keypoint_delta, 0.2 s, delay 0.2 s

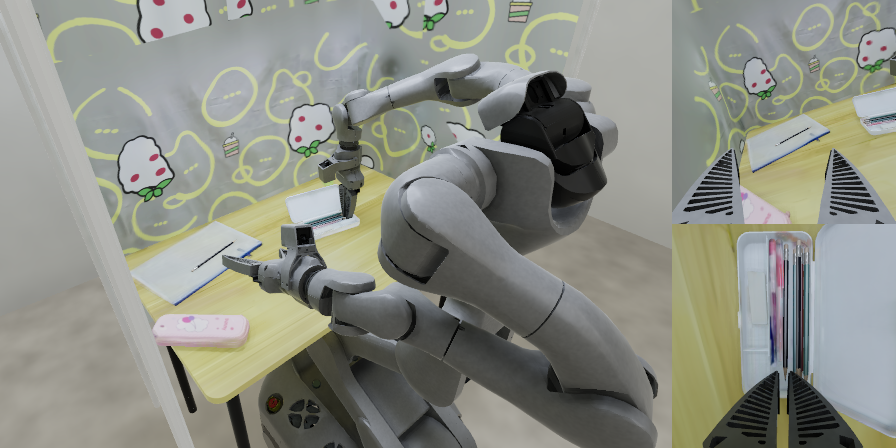R 37 745 1145, 0 100 0, -48 0 88, 11. L -174 561 697, -59 34 73, 81 28 52, 119. Camera 765, 0 56 83, 100 0 0

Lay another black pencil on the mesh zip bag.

R499503500501499494496499502 L500500500496499498504501502
